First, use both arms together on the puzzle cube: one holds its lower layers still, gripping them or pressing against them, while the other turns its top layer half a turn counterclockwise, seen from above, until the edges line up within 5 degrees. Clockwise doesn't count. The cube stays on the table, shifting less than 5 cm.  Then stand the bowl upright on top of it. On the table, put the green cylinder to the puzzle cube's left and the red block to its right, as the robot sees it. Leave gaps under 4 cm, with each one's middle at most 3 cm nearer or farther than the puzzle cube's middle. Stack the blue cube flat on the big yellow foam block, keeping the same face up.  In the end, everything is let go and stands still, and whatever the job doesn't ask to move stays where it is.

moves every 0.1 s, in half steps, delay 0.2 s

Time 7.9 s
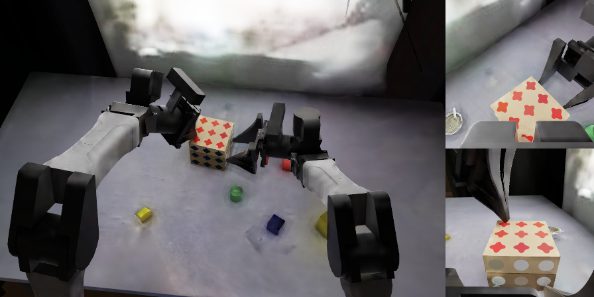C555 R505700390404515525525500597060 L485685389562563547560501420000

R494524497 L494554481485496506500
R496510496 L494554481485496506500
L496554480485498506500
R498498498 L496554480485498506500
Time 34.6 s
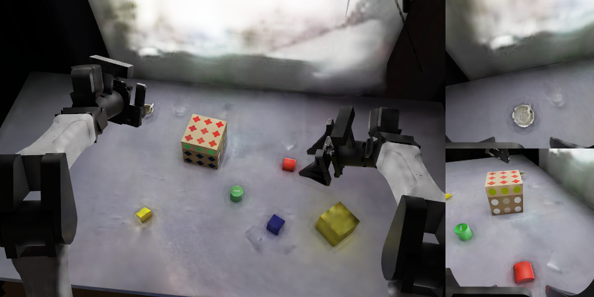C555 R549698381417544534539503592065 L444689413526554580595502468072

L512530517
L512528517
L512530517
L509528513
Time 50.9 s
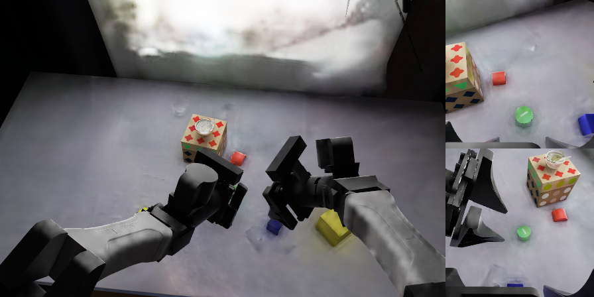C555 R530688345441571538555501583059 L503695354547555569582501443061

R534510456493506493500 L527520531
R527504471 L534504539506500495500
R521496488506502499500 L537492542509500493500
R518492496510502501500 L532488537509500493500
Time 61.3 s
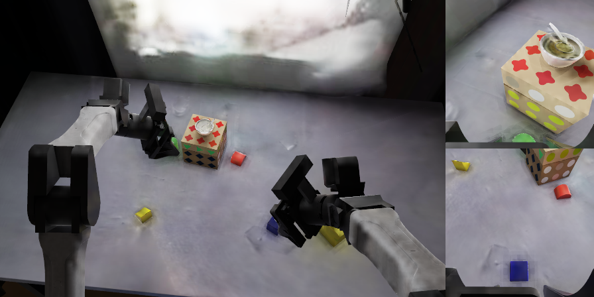C555 R535696341446575539558500581059 L471706397580554524530498405055

R472526503 L490436515514500499500
R476518505 L484408522520500500500
R480512502 L486408524522500500500
R482514500 L480388518524500499500
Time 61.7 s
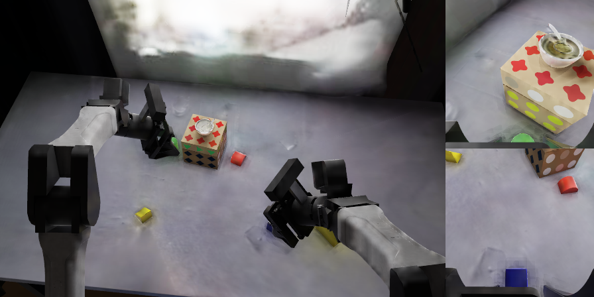C555 R533703343447576537558501581059 L471705397581554524530498405054

R480516500 L468382505520500500500
R480516500 L464388502518498500500
R483512496 L459398494518498502500
R485506494 L462412482512498501500
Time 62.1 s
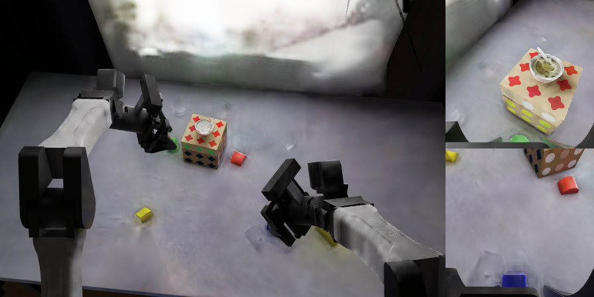C555 R532705344447576538559500581059 L471697396581553524529500404054

R485502496 L467428473508500501500
R485502496 L474452481506500501500
R485500496 L477474476502500500500
R489502495 L479488472498500500500
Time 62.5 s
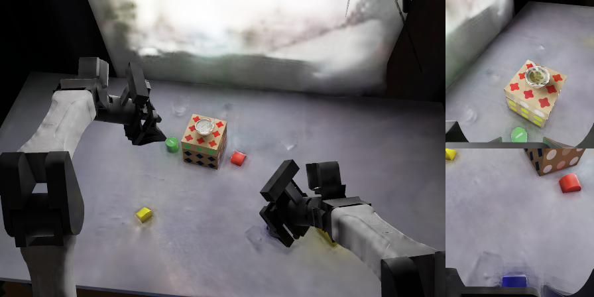C555 R532706344447576538559501581059 L465684393581552527529505405054

R494502497 L479490470494500501500
L477482476
L480478486502498500500
L482478486502498500500
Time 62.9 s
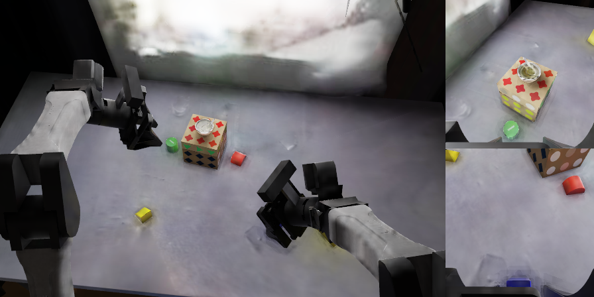C555 R530706344447576537558501581059 L464684389581554525529501404054

L484480482498498500500
L484484480
L484484482498498500500
L485484488
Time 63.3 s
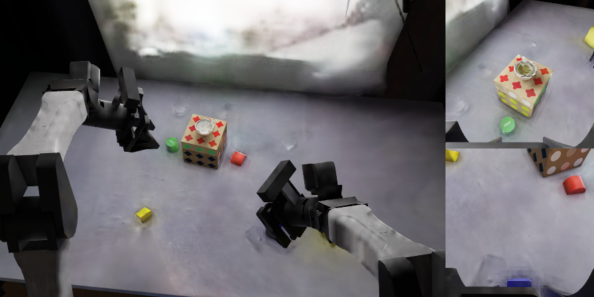C555 R530706344447576537558502581059 L462684387581554524529499404054

L487482493
L489480495
L489480495
L489480495
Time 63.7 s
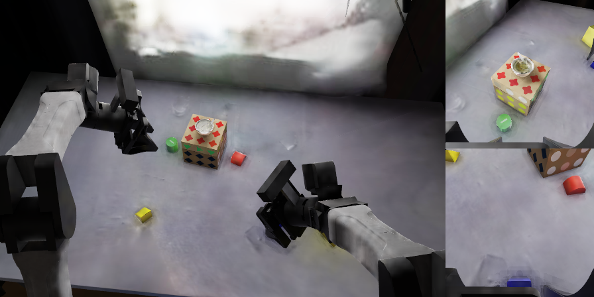C555 R530706344447576537558502581059 L462684386581554523529497404054

L489480495
L492482497
L494490499
hold
L500504498
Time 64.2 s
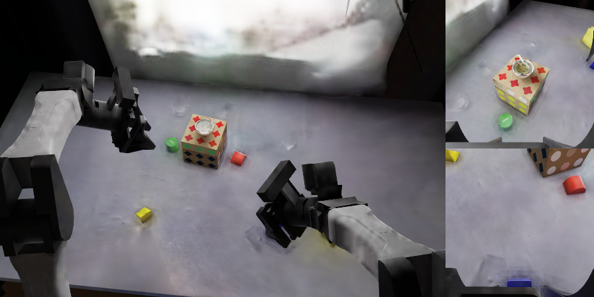C555 R530706344447576537558502581059 L461681385581554524530499405054

L500506500
L500506500
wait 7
R500500500500500500493
R500498500500500500493
R500498500500500500487
R500498500500500500487
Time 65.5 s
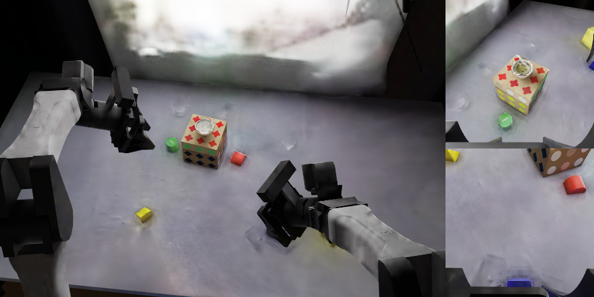C555 R530706344447576537558502581051 L460681385581554524530499405054

R500498500500500500487
R500496500500500500487
R498454514510500503493
R497412526521502504487
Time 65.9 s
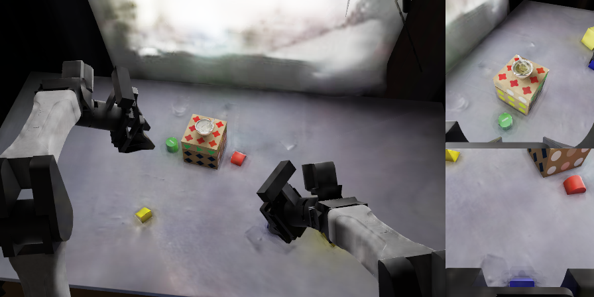C555 R530706344447576537558502581030 L460681385581554524530499405054

R501376528521508504493
R503344532523516506487
R526338535523524506493
R550348531521530504493
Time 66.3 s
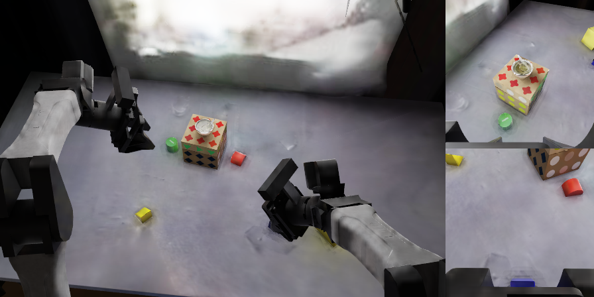C555 R530703343447576537559502581026 L460681385581554524530499405054

R570382519514532502493
R592408514510534501490
R588426513508530499490
R585440509506526499490
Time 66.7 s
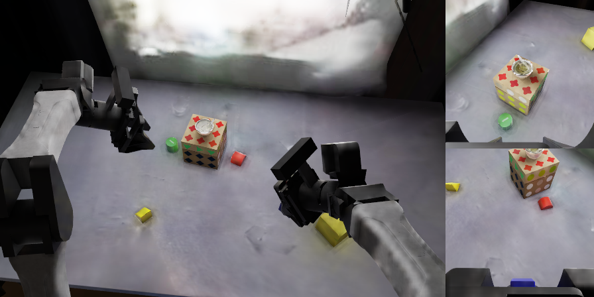C555 R534685344450574546567499574026 L460681385581554524530499405054

R587446507508524499490
R581448505508522499490
R577464504506522499490
R569478503506520499490
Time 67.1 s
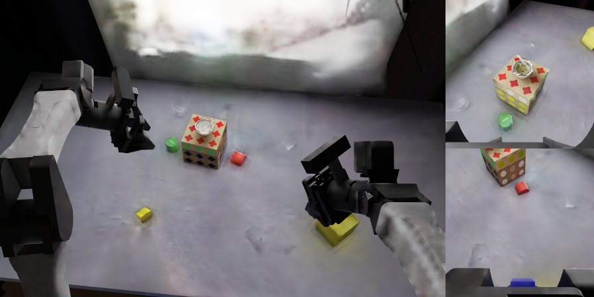C555 R548683343458576549577502563026 L460681385581554524530499405054

R555480502506516499490
R540496500506514499490
R526510499504512500490
R524514497504512500490
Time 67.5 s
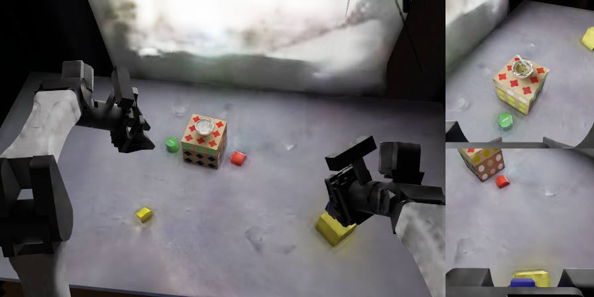C555 R559683343463577552584503554026 L460681385581554524530499405054

R520512498504512500490
R518510498504510498490
R516508498502508498490
R516502500502508498490
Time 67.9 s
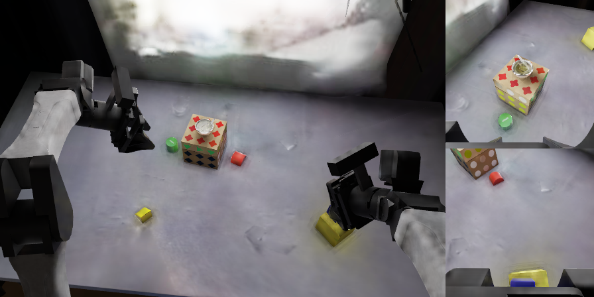C555 R560688343465576554586502552026 L460681385581554524530499405054

R514502502502506500490
R512508501
R512512501
R512510499
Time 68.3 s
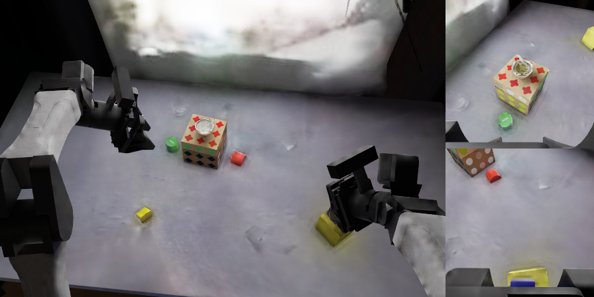C555 R561689343466576555586502550026 L460682385581554524530499405054

R512506499
R512502501
R512500501
R512500501
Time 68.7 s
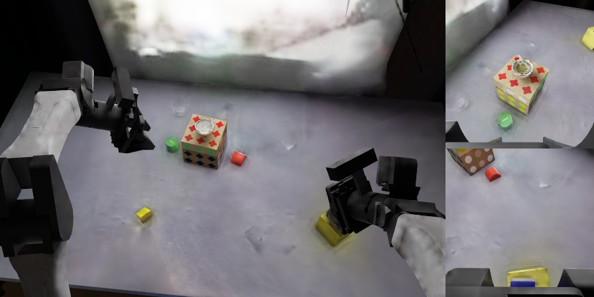C555 R561691343466576555587502550026 L460682385581554524530499405054

R512500501
R510500501
R508500499
hold
hold
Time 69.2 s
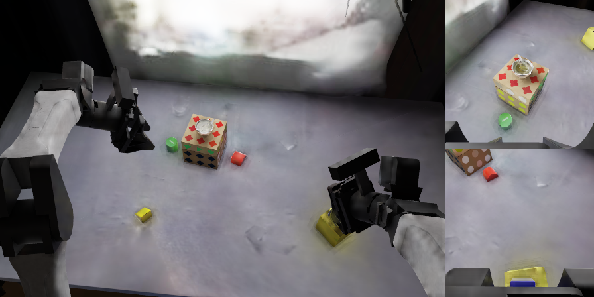C555 R562691343467576556587502549026 L460682385581554524530499405054

hold
hold
R500498502502500500530
R500498502502500500530
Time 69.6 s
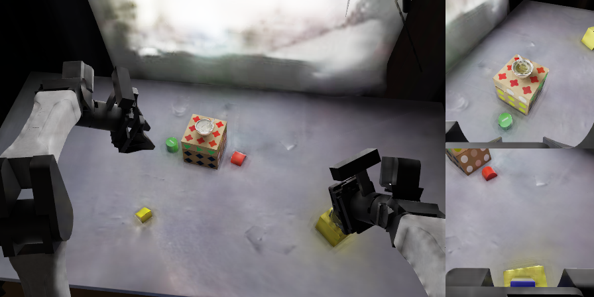C555 R562691343467576556587502549026 L460682385581554524530499405054

R500496500500500500522
R500496498
R511458493512500497500
R525420485522500496500
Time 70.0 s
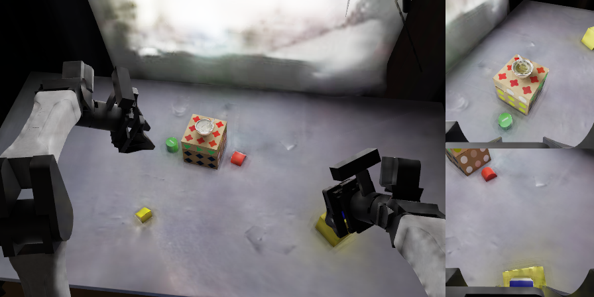C555 R562691343467576556587502549055 L460682385581554524530499405054

R530404461522500496500
R526404447520496496500
R510444441508492497500
R496478448500490500500
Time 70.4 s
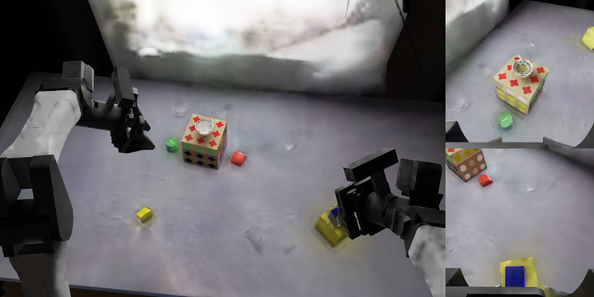C555 R567682339471573562589497545055 L460682385581554524530499405054

R489496457494490503500
R490498465496492502500
R491492475500492502500
R491488477500492500500
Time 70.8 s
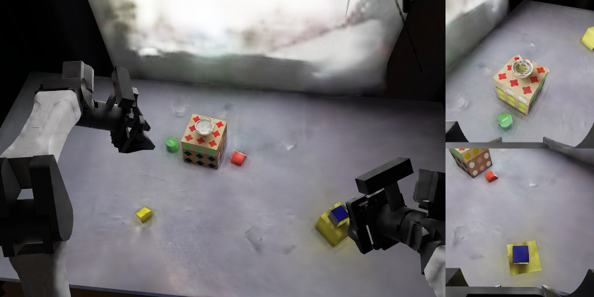C555 R568679331470574560589499546055 L460682385581554524530499405054

R492490479500494500500
R492490481500494502500
R492490481
R492492481500494502500
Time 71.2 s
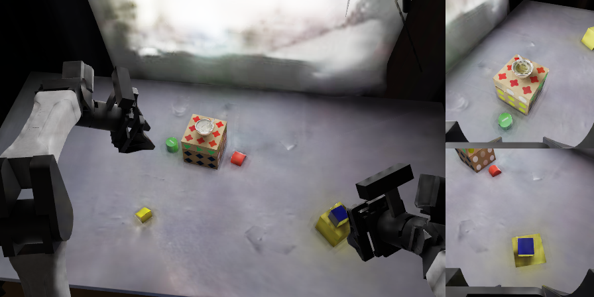C555 R568679327469576557589501546055 L460682385581554524530499405054

R492492485500494500500
R493490491502494500500
R493488495504494500500
R493488495504494500500
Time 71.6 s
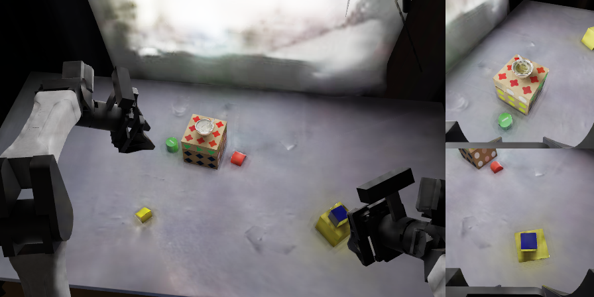C555 R568679325469577556589502546055 L460682385581554524530499405054

R494488497504494500500
R494488497504494500500
R494488499504494502500
R494492499
R496496500
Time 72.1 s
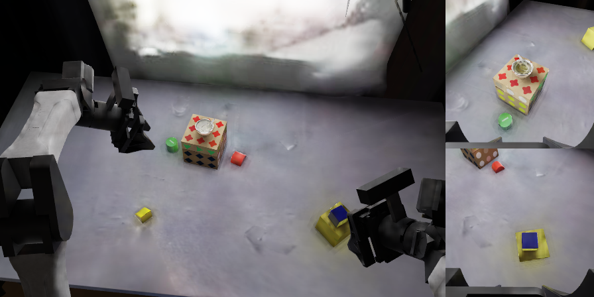C555 R568679324469577556588502547055 L460682385581554524530499405054

hold
hold
hold
hold
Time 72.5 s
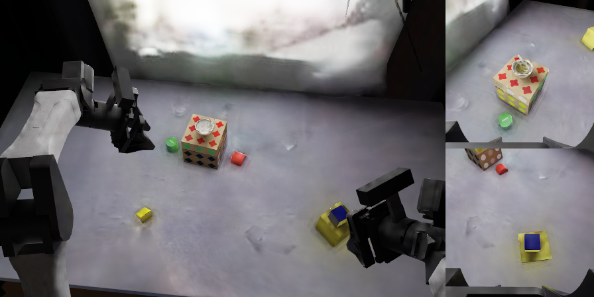C555 R567678324467576556587502549055 L460682385581554524530499405054

hold
hold
hold
hold
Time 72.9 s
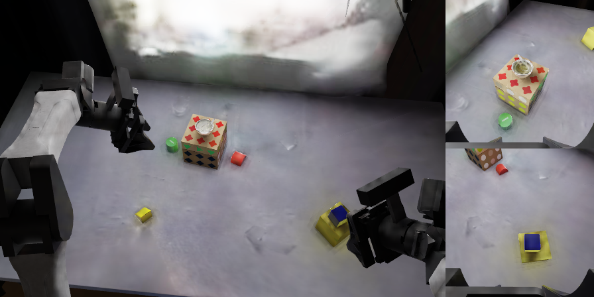C555 R567678324467576556587502549055 L460682385581554524530499405054

hold
hold
hold
hold
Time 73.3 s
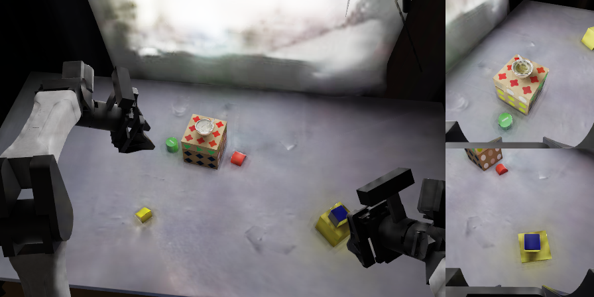C555 R567678324467576556587502549055 L460682385581554524530499405054

hold
hold
hold
hold
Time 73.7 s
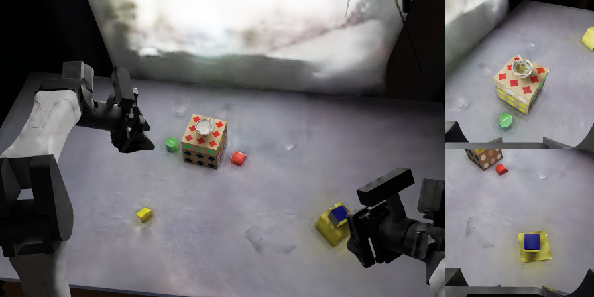C555 R567678324467576556587502549055 L460682385581554524530499405054

done
